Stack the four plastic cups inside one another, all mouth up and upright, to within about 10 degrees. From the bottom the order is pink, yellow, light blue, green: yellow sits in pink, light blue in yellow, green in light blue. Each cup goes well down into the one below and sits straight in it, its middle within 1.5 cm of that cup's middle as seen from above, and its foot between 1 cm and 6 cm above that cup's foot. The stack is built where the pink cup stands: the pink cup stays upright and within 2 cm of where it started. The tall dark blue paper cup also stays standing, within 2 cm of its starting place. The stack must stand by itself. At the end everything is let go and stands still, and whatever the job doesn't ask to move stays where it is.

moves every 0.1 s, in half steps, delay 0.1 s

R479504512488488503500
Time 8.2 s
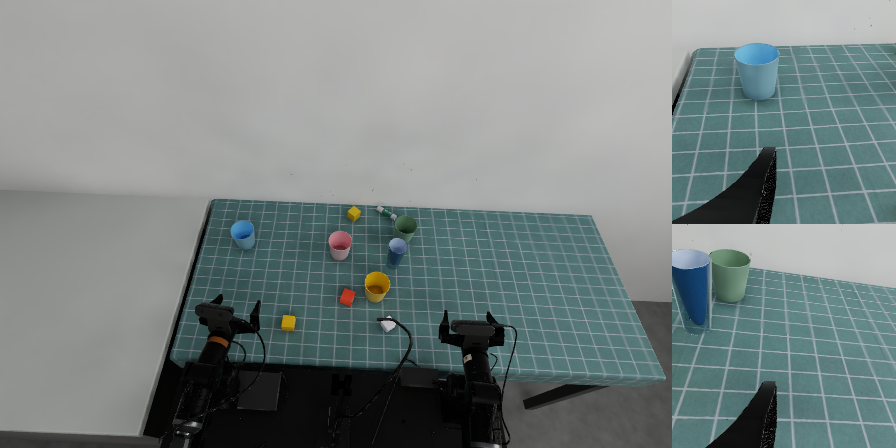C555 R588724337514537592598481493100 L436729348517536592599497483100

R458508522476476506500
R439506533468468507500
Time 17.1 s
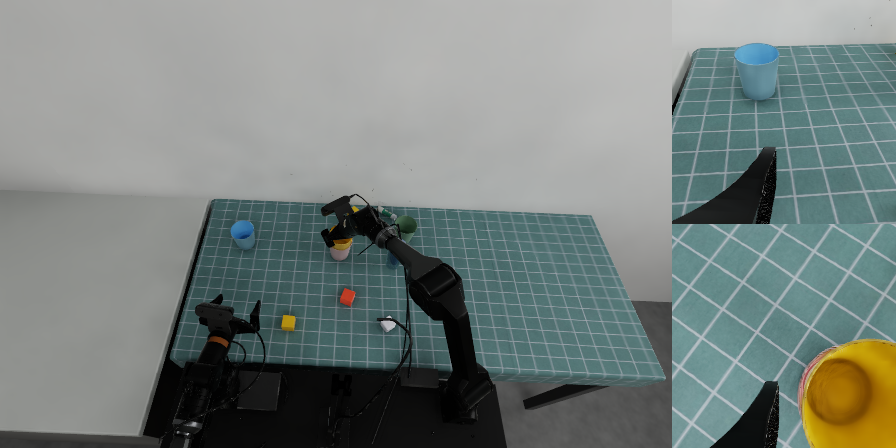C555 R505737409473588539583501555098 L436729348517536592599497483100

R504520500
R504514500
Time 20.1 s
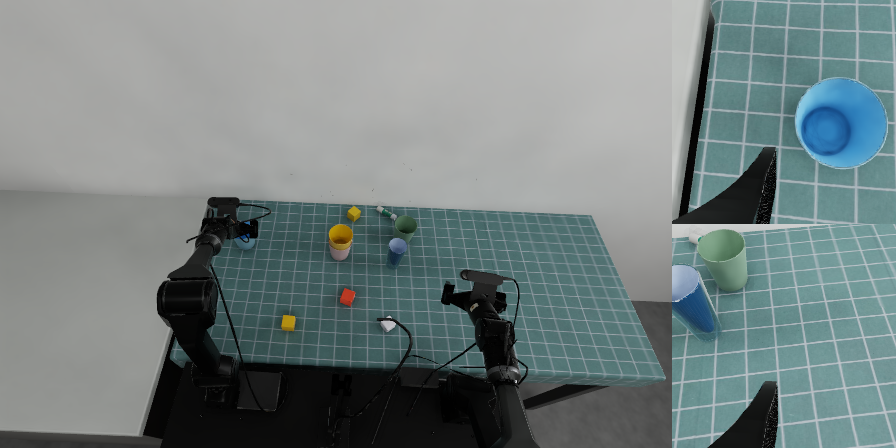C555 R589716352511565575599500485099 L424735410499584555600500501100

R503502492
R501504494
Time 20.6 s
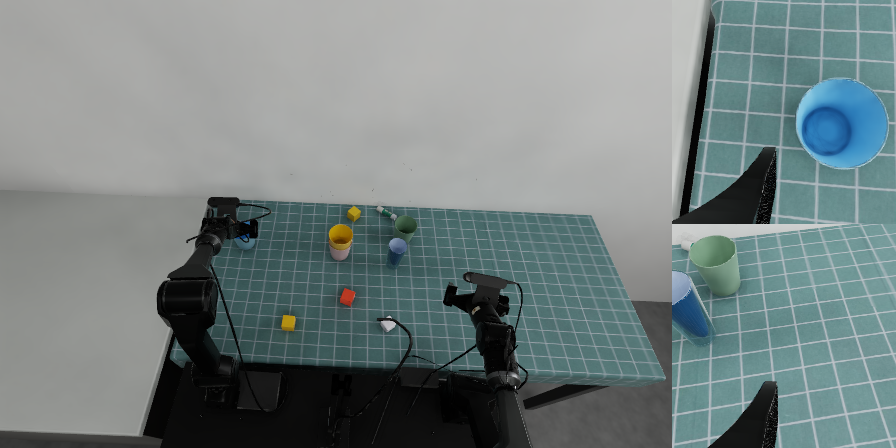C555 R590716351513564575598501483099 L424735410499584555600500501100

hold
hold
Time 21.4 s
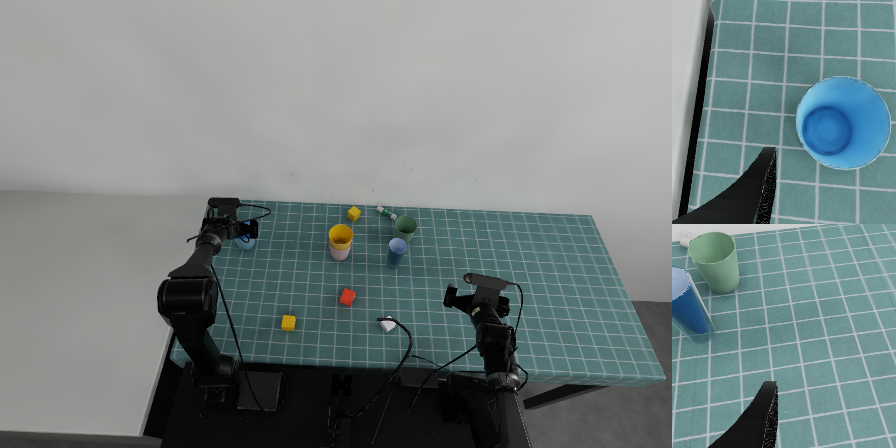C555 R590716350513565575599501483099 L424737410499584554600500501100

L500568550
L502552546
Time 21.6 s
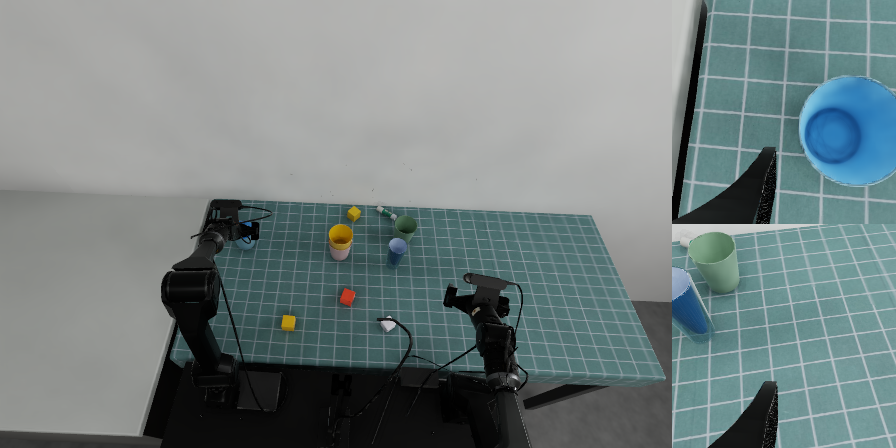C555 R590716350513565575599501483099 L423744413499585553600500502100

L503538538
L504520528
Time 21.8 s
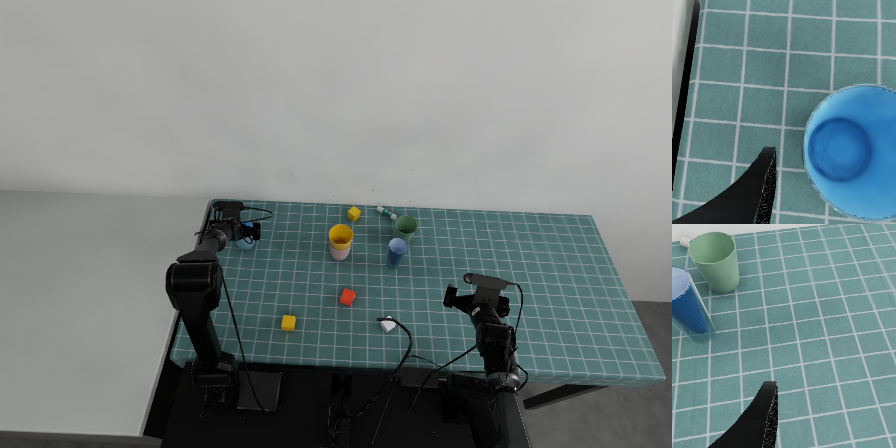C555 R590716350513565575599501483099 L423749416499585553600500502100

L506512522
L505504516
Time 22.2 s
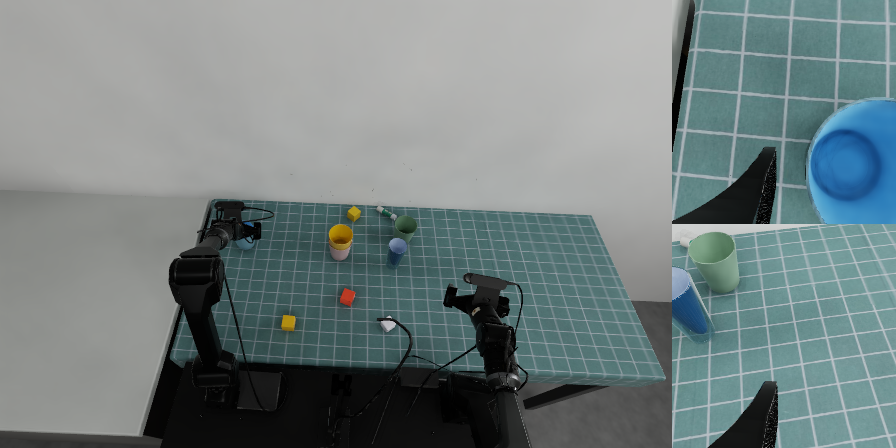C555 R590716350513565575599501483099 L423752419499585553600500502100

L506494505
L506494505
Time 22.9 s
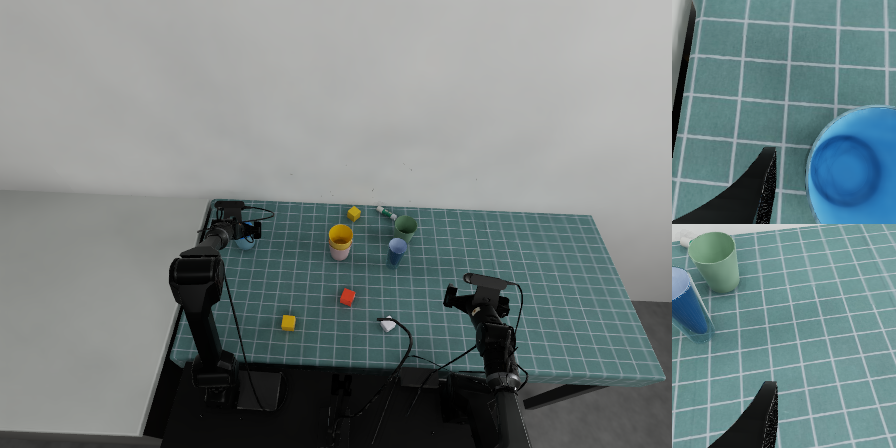C555 R590716350513565575599501483099 L423752420499584554600500502100

hold
hold
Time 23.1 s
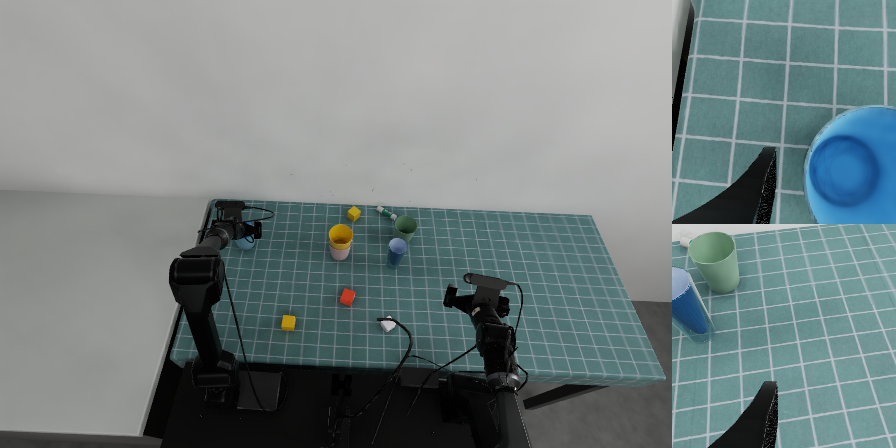C555 R590716350513565575599501483099 L423752420499584554600500502100

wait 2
L500500500500500500466
L500500500500500500466
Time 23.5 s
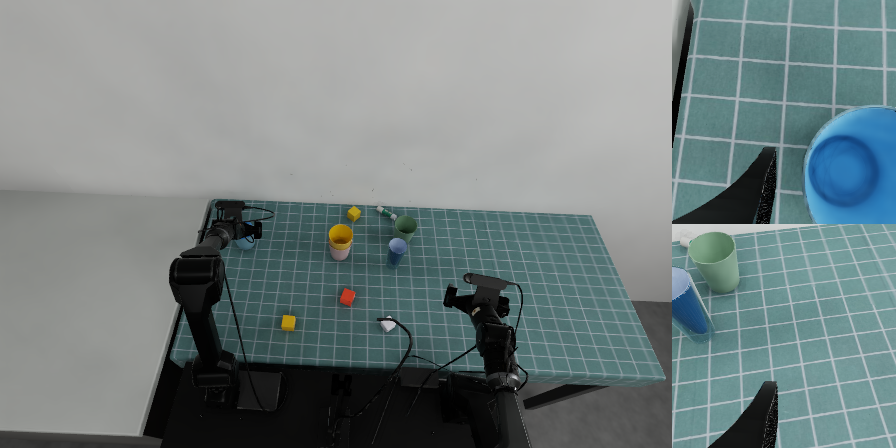C555 R590716350513565575599501483099 L423752420499584554600500502093

L500500500500500500479
L500500500500500500490
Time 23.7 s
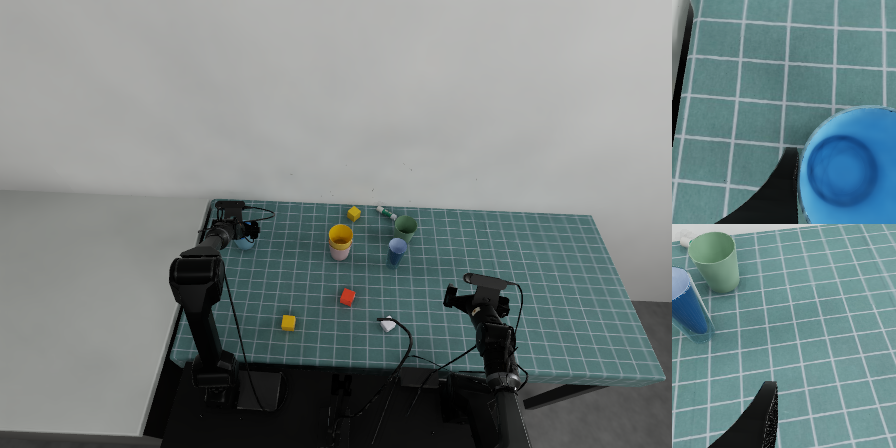C555 R590716350513565575599501483099 L423752420499584554600500502077

L500500500500500500490
L500500500500500500490
L500480500
L500458500
L514422495500504500490
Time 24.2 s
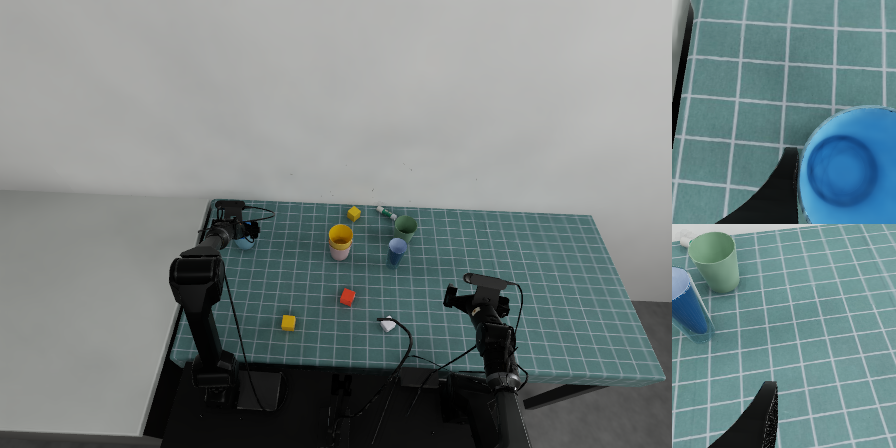C555 R590716350513565575599501483099 L423751420499584554600500502077

L527392492500508500490
L561380485500516500490
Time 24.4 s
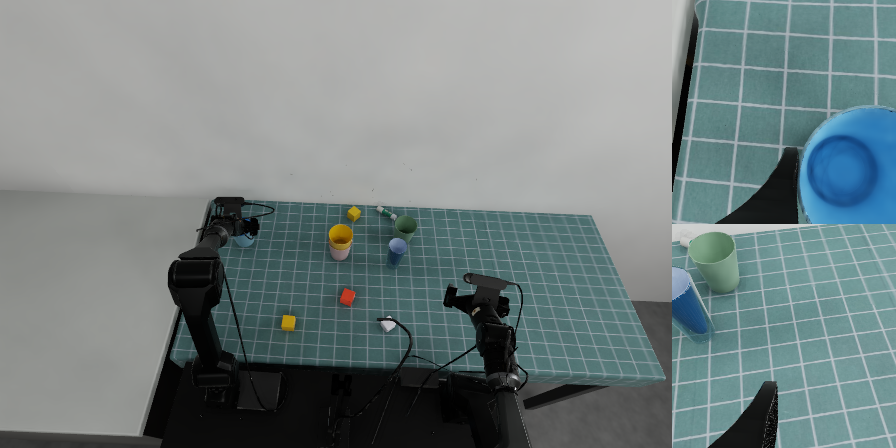C555 R590716350513565575599501483099 L424745420499584554600500501077

L586382477500522500490
L612396469498528500490
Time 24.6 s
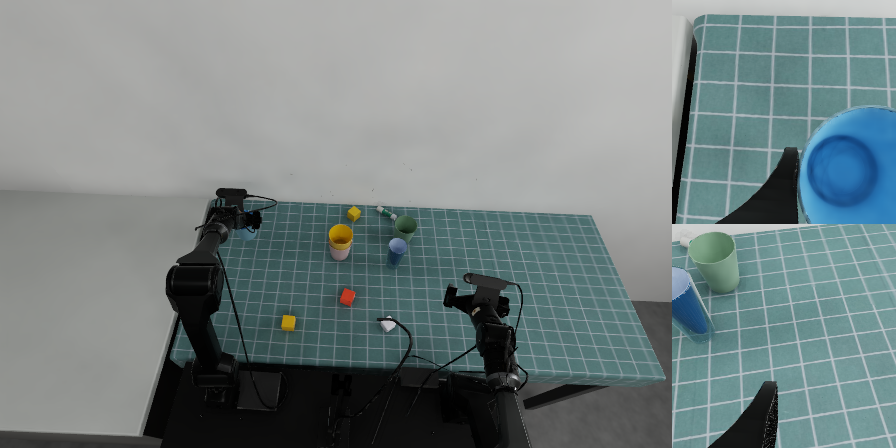C555 R590716350513565575599501483099 L429735420502583555600500497077

L621406464498532500490
L629420463498536500490
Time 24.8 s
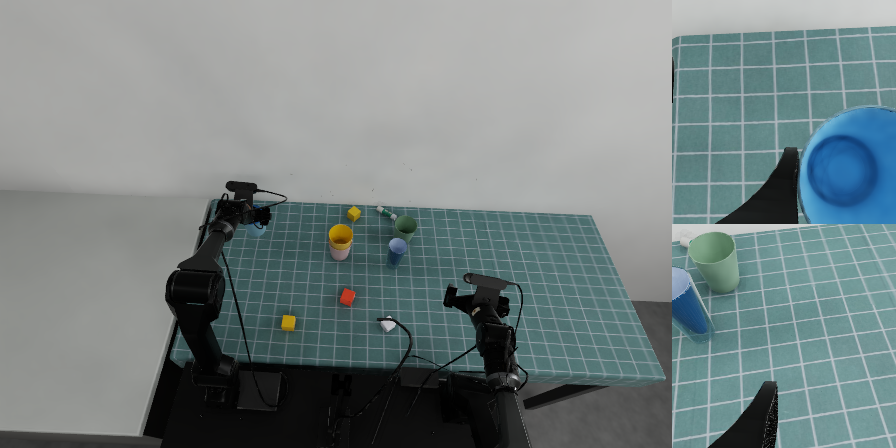C555 R590716350513565575599501483099 L439727418507583555599500488077

L633430461498538500490
L639444460498540500490
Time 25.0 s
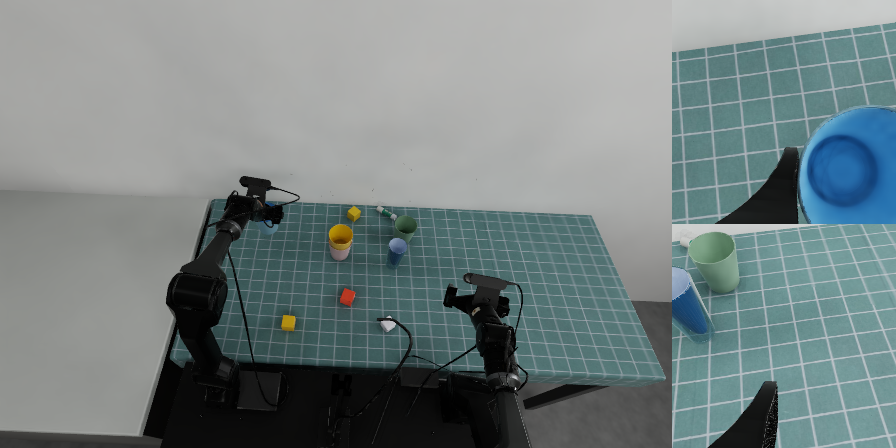C555 R590716350513565575599501483099 L450721416512584554598500478077

L641454458498540500490
L645468458498540500490
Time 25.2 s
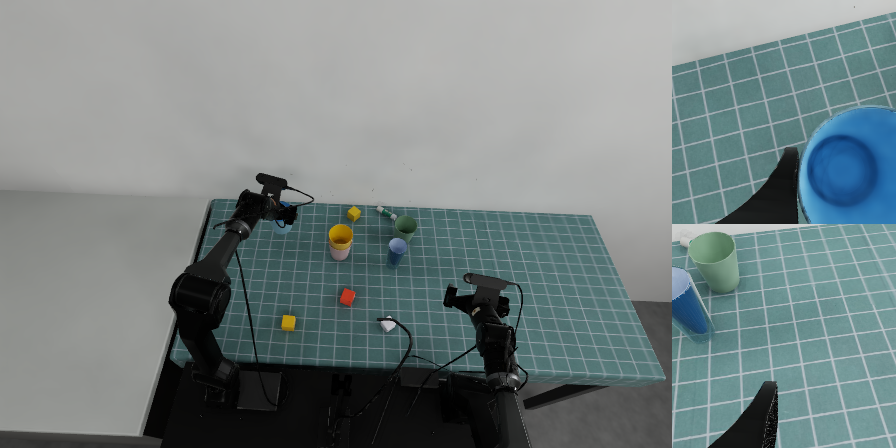C555 R590716350513565575599501483099 L462716413518584552594500467077

L647480460498540500490
L635500463498536502490
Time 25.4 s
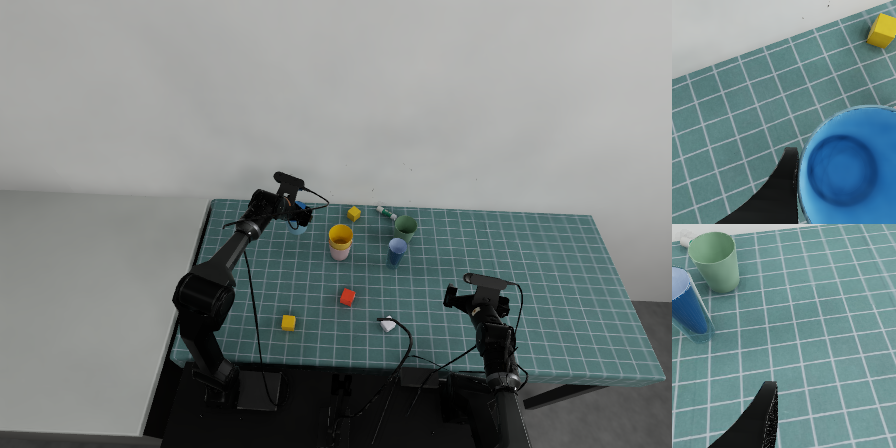C555 R590716350513565575599501483099 L475712410524583550590500456077

L624514466496534502490
L592518474496526502490
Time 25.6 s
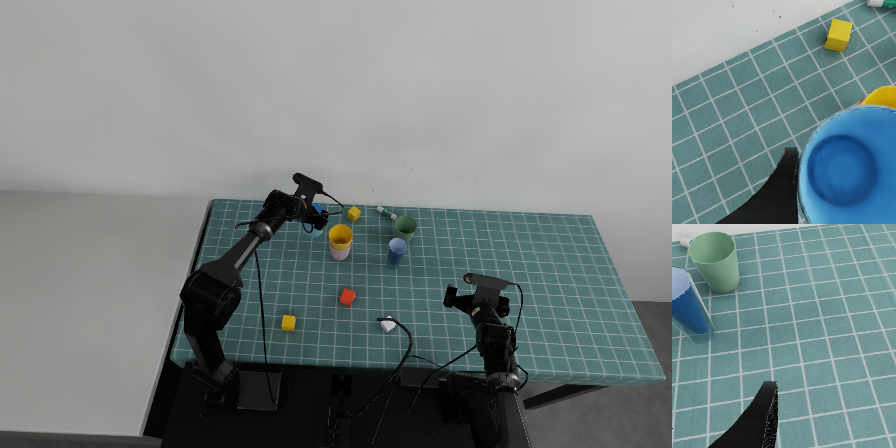C555 R590716350513565575599501483099 L487712407530583547585500447077

L569518480496518502490
L537512487498510502490
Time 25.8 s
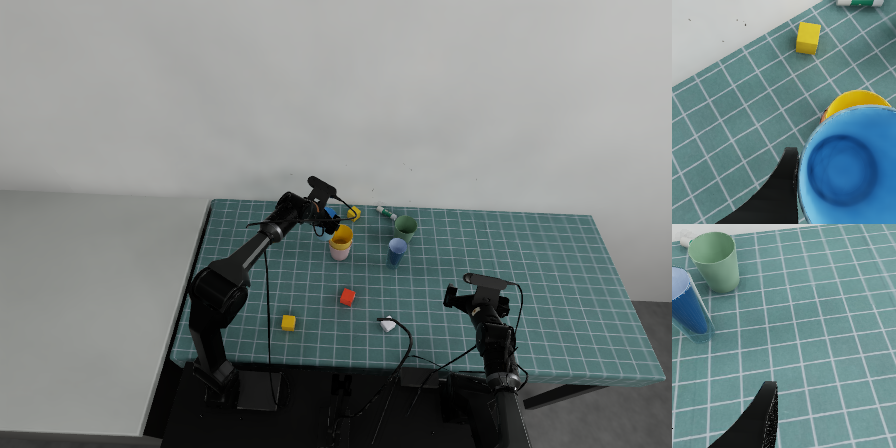C555 R590716350513565575599501483099 L494714406532583545581500441077

L515508493
L504504498
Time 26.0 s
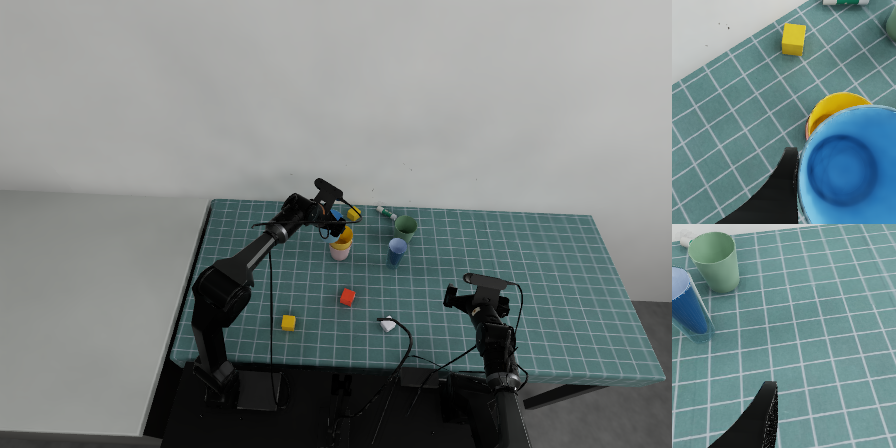C555 R590716350513565575599501483099 L498714405533584544579500439077

hold
hold
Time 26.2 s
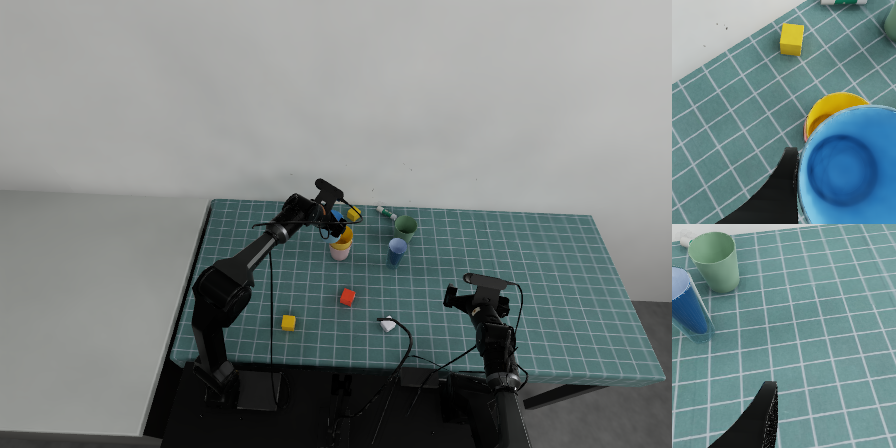C555 R590716350513565575599501483099 L498715405533584543579500439077

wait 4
L519502512498502500490
L538504525498506500490
L547512528500506500490
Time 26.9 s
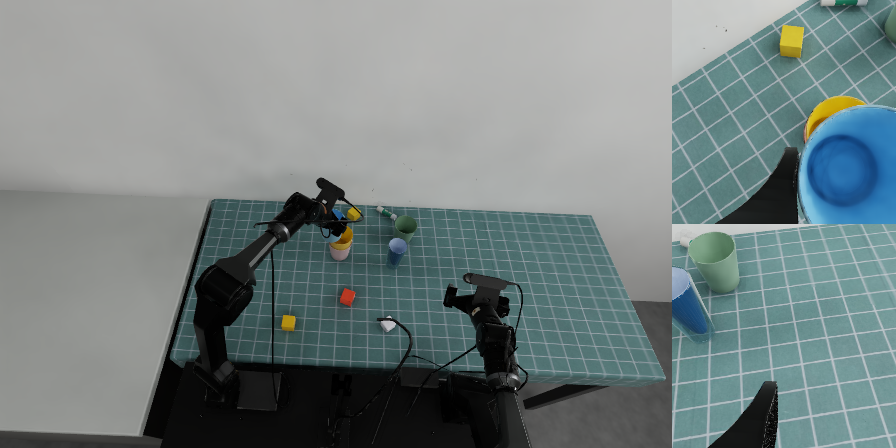C555 R590716350513565575599501483099 L499715406533584543579500438077

L546522524
L531530513
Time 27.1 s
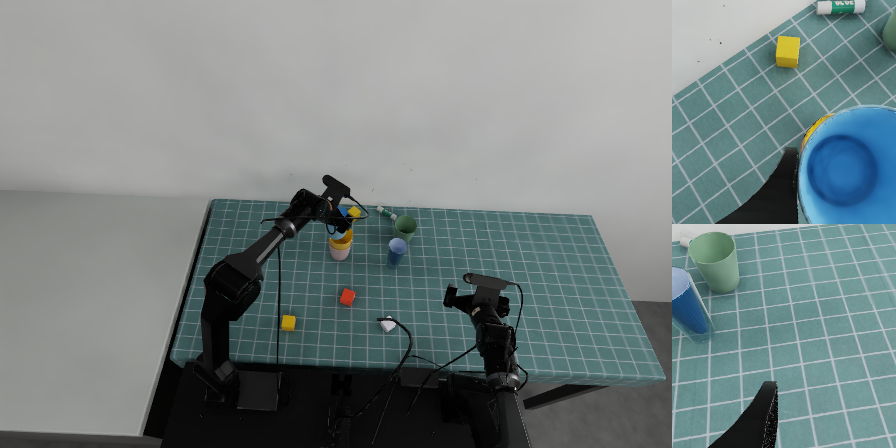C555 R590716350513565575599501483099 L503716409534584543578501437077

L519534506
L508540505
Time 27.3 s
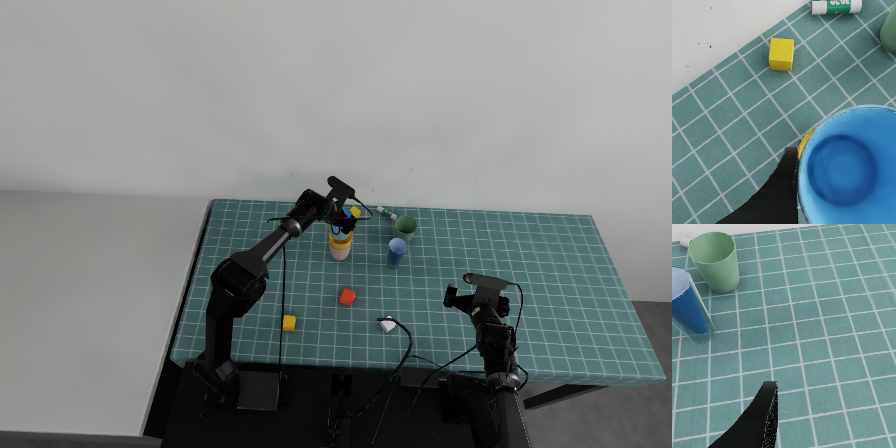C555 R590716350513565575599501483099 L506719410534584542577501436077

L504550504
L502552502
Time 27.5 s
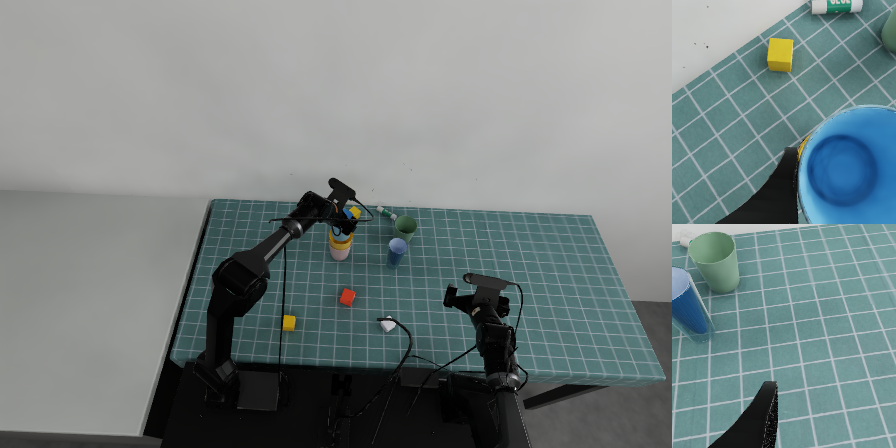C555 R590716350513565575599501483099 L506721410534584542577501436077

L502550502
L502536502
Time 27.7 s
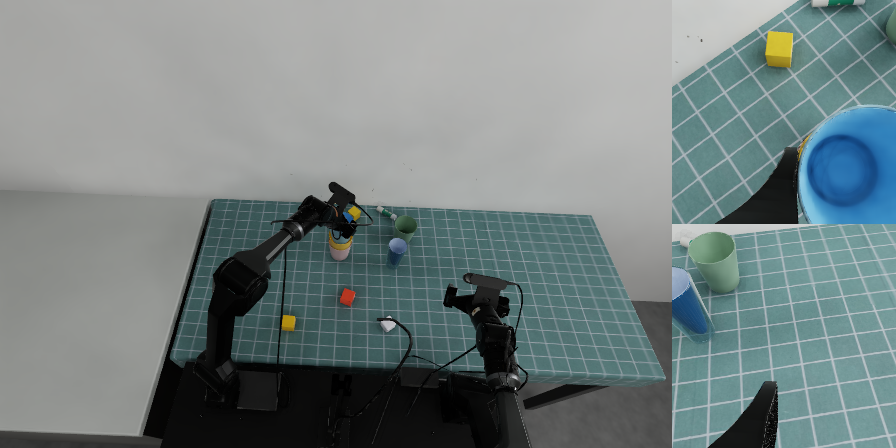C555 R590716350513565575599501483099 L506726410534584542577501436077

L500528500
L500516500
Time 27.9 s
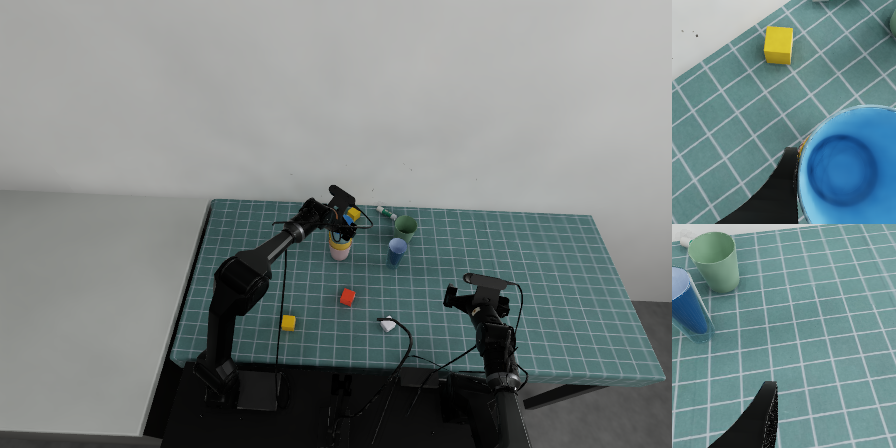C555 R590716350513565575599501483099 L506728410534584542577501436077

L498510500
L500506500500500498525
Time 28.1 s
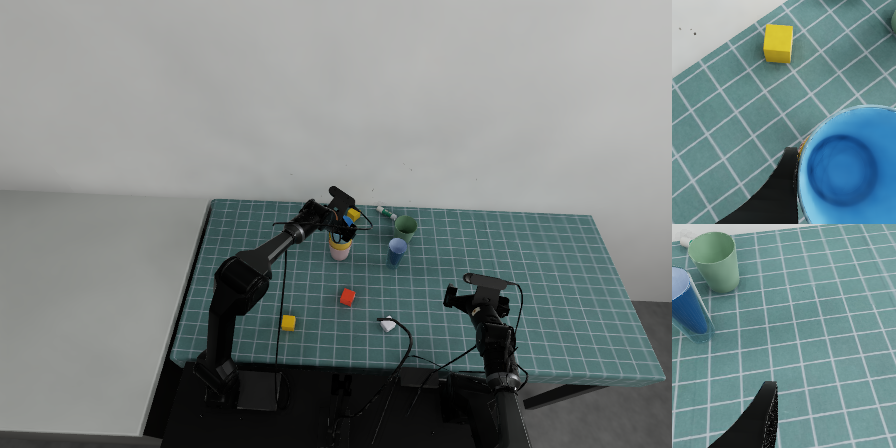C555 R590716350513565575599501483099 L507729411534584542577501436077

L498506500498500498525
L498506498498500500516
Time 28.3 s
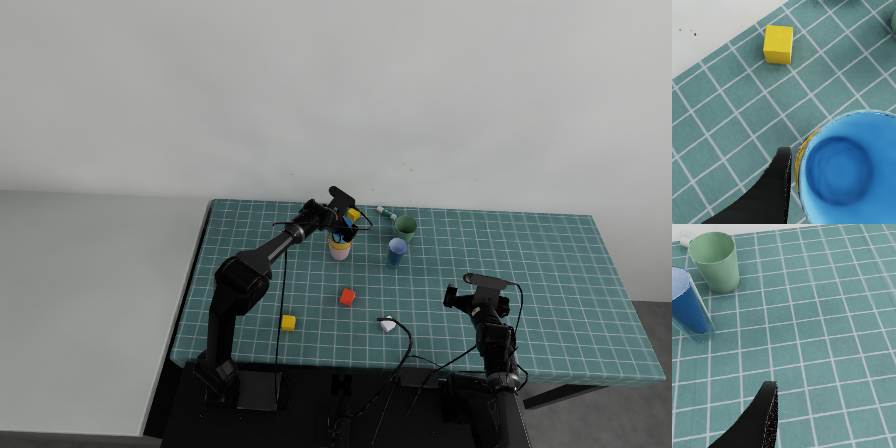C555 R590716350513565575599501483099 L507729411535584542577501436091

L498506498
L498506498
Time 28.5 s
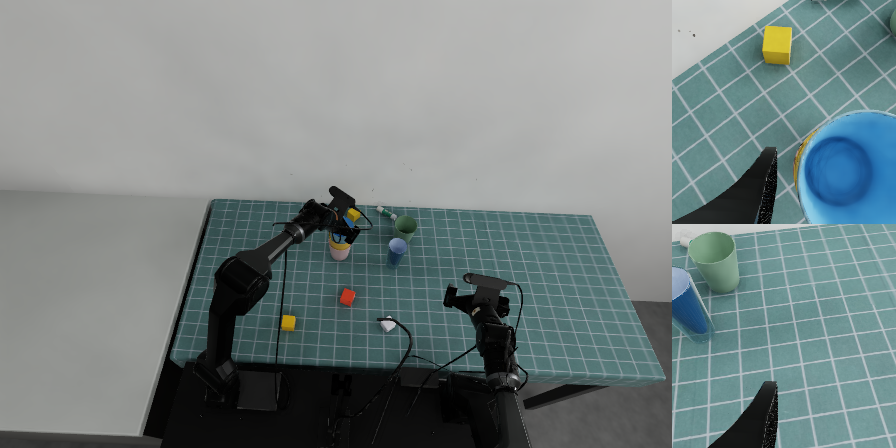C555 R590716350513565575599501483099 L507729411535584542576501435099

L498506500
L498506500
L498504498
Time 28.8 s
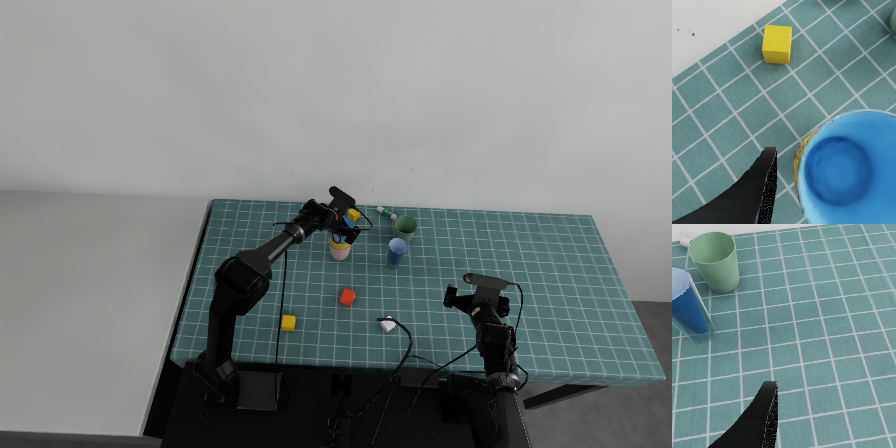C555 R590716350513565575599501483099 L507730410535584542576500435099

hold
hold
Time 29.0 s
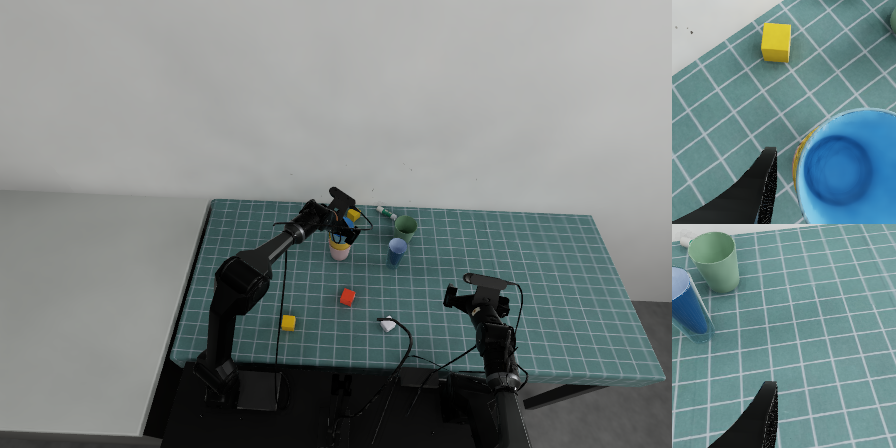C555 R590716350513565575599501483099 L507730410535584541576500436099

hold
hold
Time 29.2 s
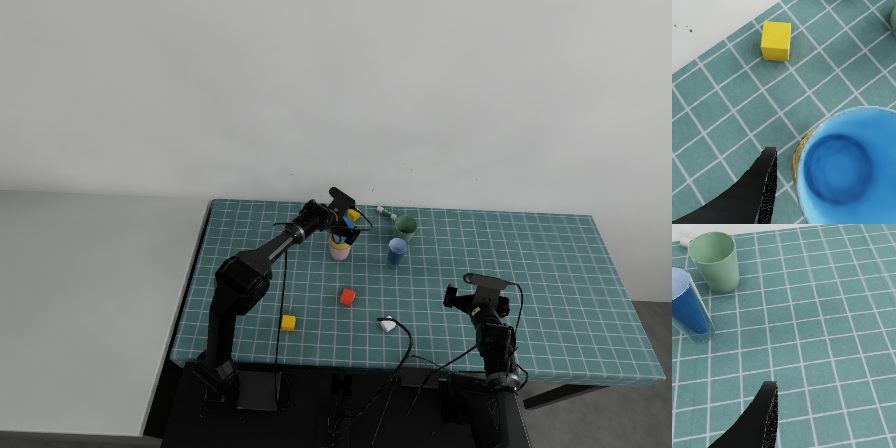C555 R590716350513565575599501483099 L507730410535584541576500436099

R488506527498494500500 L494472495
R476510552496490500500 L487448489
R458510594492486503500 L457434471504496498500
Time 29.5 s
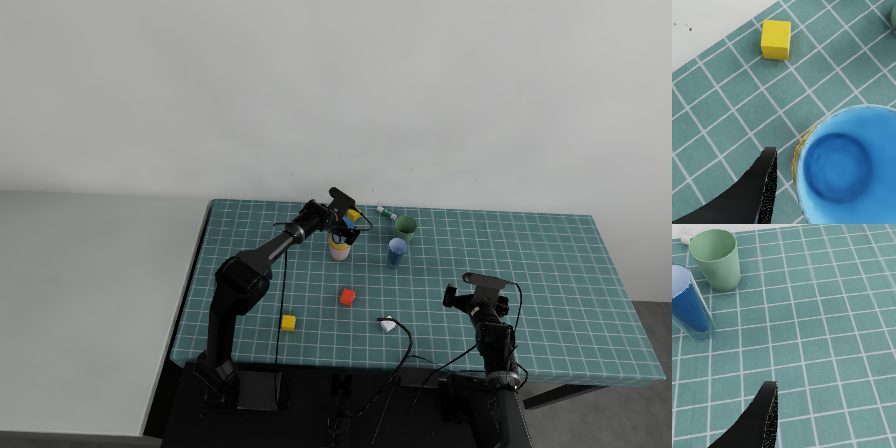C555 R589717352512566574599500484099 L506730410534585540576500436099

R448504625492486503500 L432422459507492493500
R440502646490488503500 L401436442511486491500
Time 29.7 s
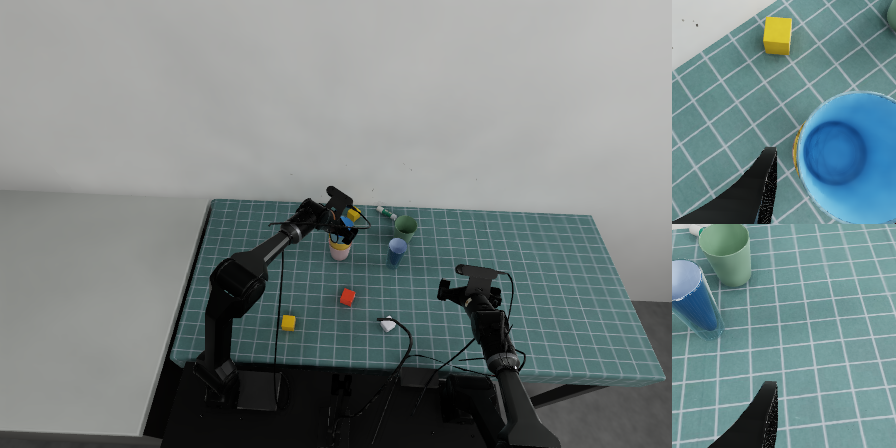C555 R586719359508569572599500488099 L503725407534585541577500436099

R436502652488490503500 L380452432513482491500
R432508652486494503500 L369468427515478491500
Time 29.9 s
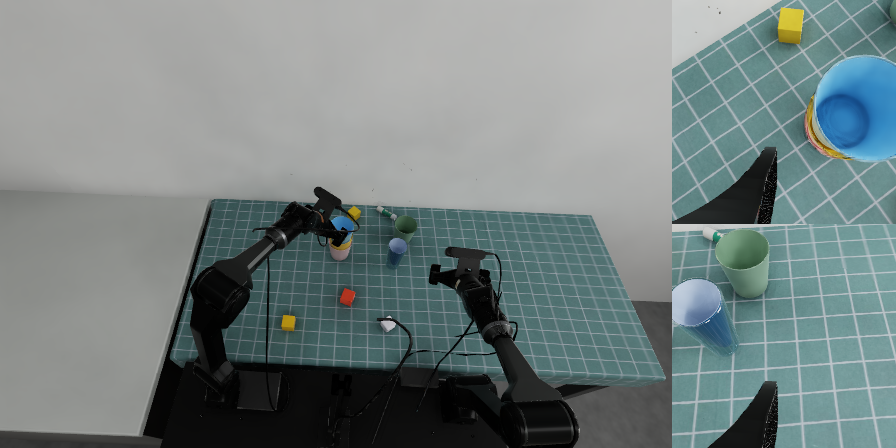C555 R581719371506572569600500492099 L494721401534583544579500439099

R432514648484498501500 L367476427515476491500
R436530642484502501500 L366482429517474491500
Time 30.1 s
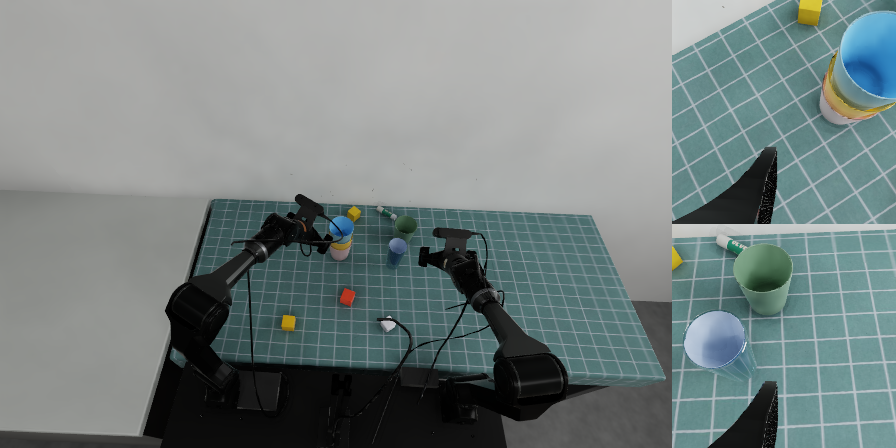C555 R575720384504575566600500494099 L483719394533581548583500444099

R439544638482504501500 L366486429517472491500
R446556625484504501500 L364490429519468492500
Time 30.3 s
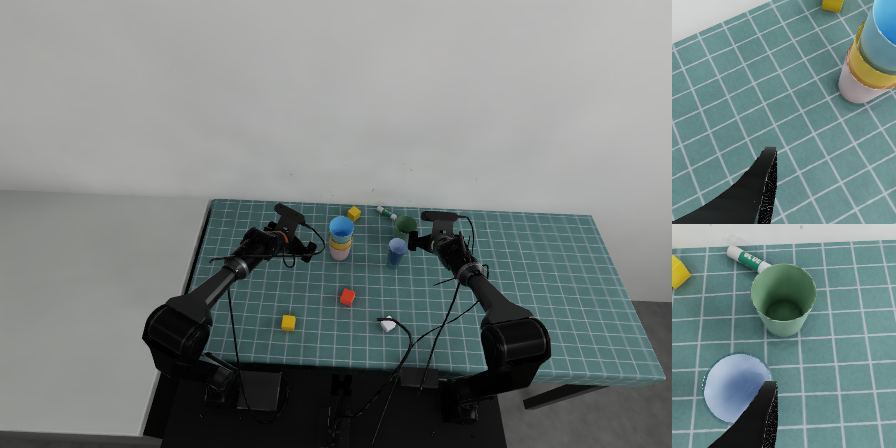C555 R570722396504578563600500494099 L471718388530579554587500451099

R451564610484504501500 L365492427519464492500
R461558582488504503500 L365494425518458495500
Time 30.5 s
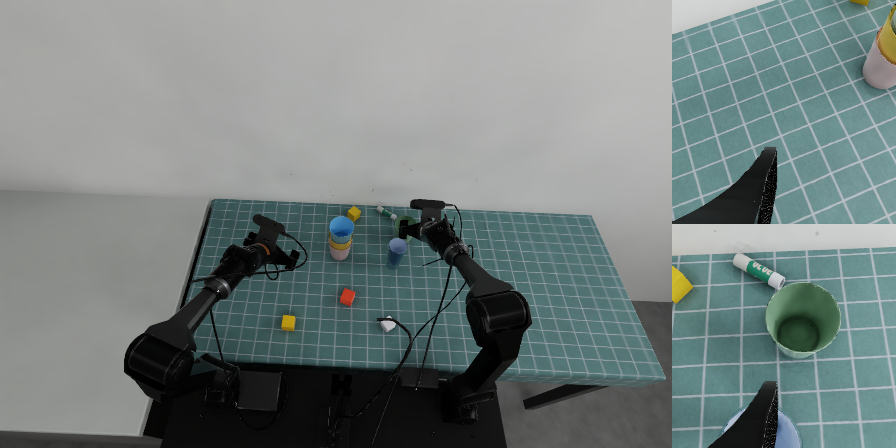C555 R566727407504581559600499494099 L459718381527576560591500459099

R469550559490504503500 L365494425518454495500
R482530530494502502500 L372494430516452497500
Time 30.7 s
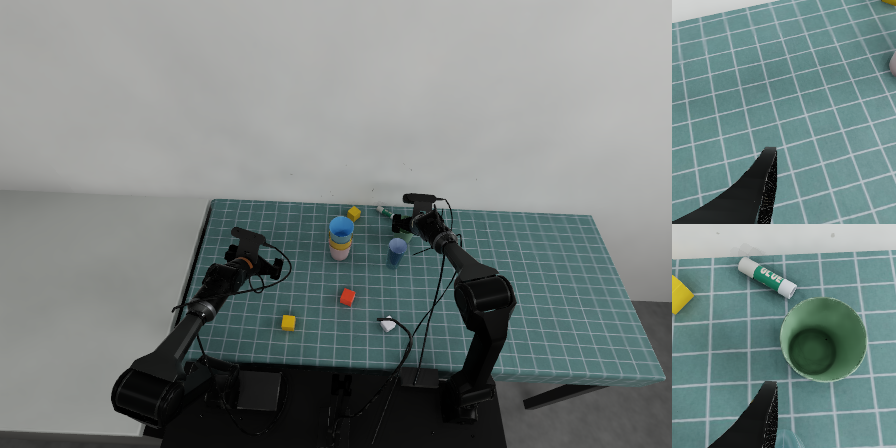C555 R563732414505582556600499493099 L448718374520572566596499471099

R489516513 L380496434514454501500
R494508504 L407498448508462501500
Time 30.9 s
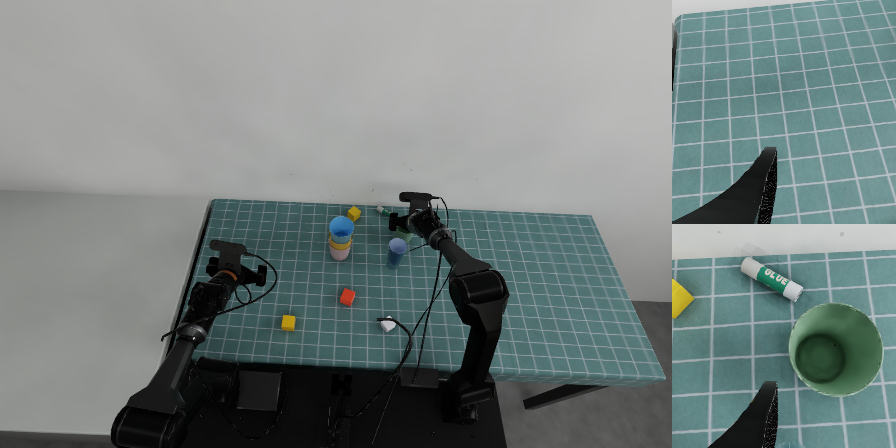C555 R562734416505583555600499493099 L437717369511569572599500485099

R494504502 L432500458504470502500
R496504502 L464500475502482500500
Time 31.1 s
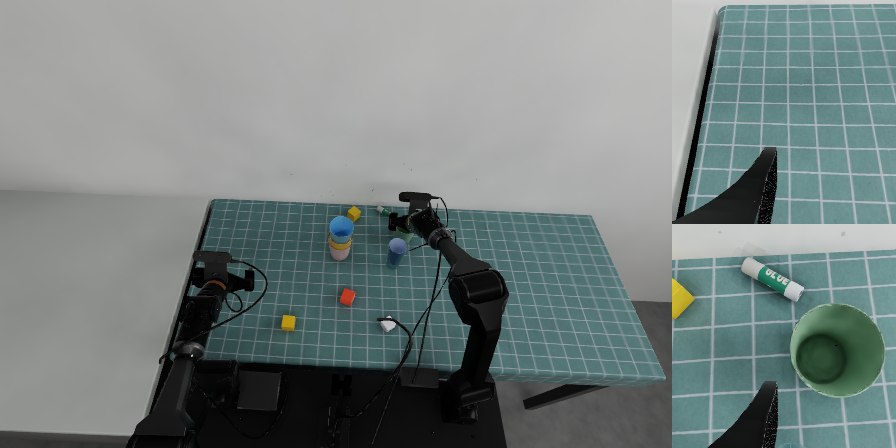C555 R561734416505583555600499493099 L429717364502567574600500497099

R496506502 L485500487502492500500
R496504502 L494498495
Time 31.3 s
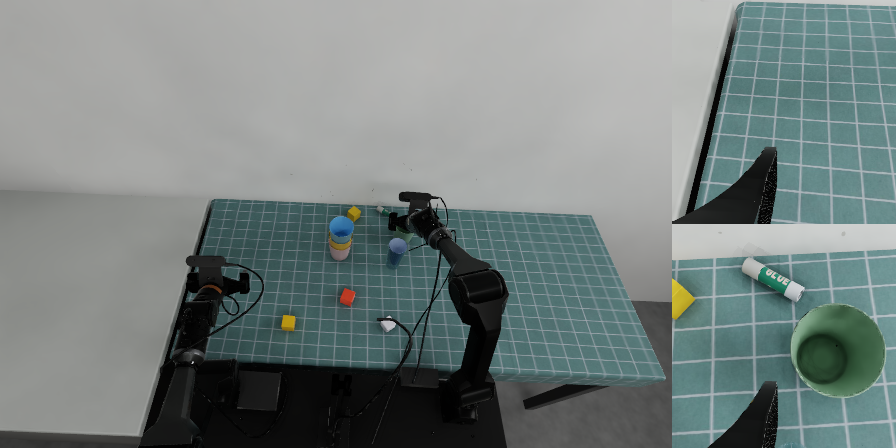C555 R561734416505583555600500492099 L427717362499566575600500501099

R498504500 L496498498
L498496498
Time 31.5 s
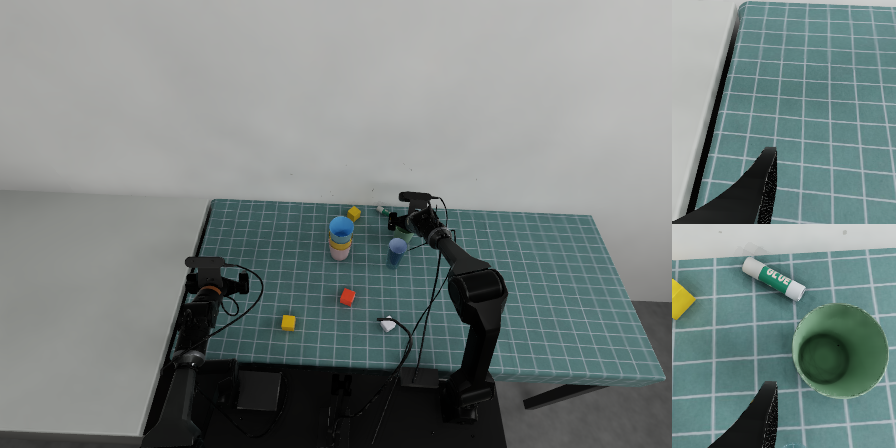C555 R561734416504583555600500492099 L426717362499566575600500502099

hold
hold
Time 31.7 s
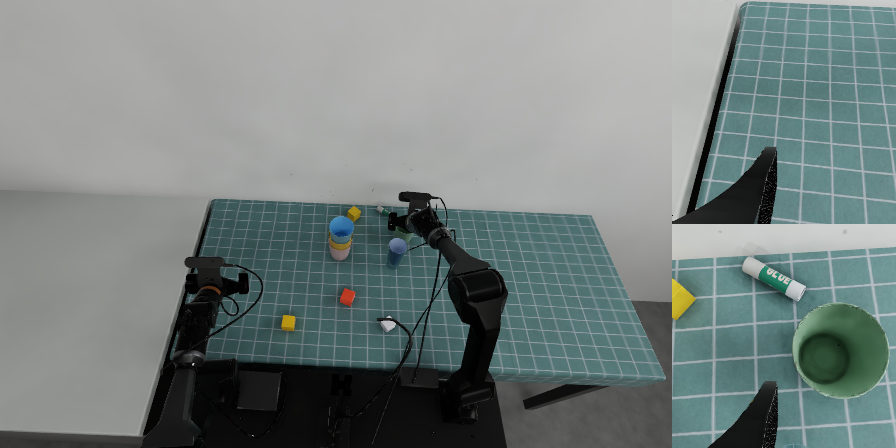C555 R561735416504584555600500492099 L426717362499566575600500502099

hold
hold
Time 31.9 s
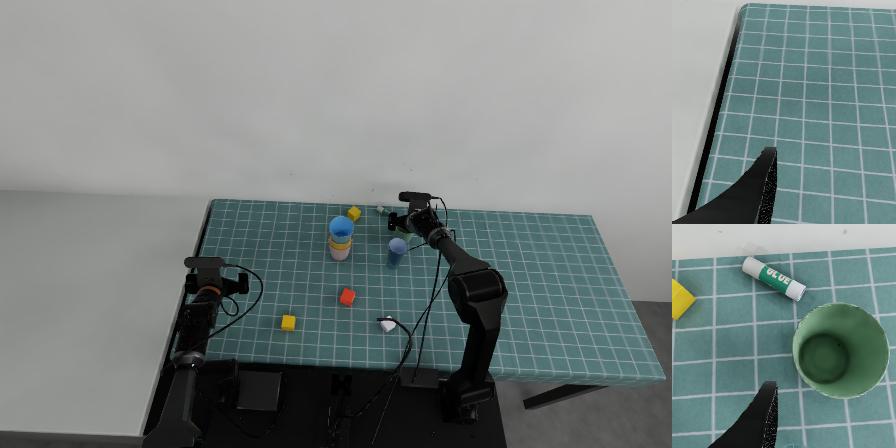C555 R561735416504584555600500492099 L426717362498565576600500502099

hold
R499524516
R501546530
